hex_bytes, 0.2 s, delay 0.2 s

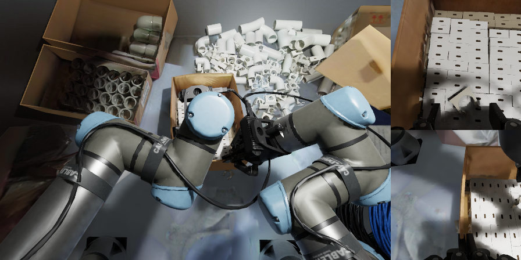R 91 568 -1, -58 77 -27, -9 27 96, 4. L 9 614 83, -4 100 7, 99 3 13, 58. Camera 771, 0 99 14, 100 0 0

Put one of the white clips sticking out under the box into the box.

800800800800800800FFF60A7BE6A57769597FD55A
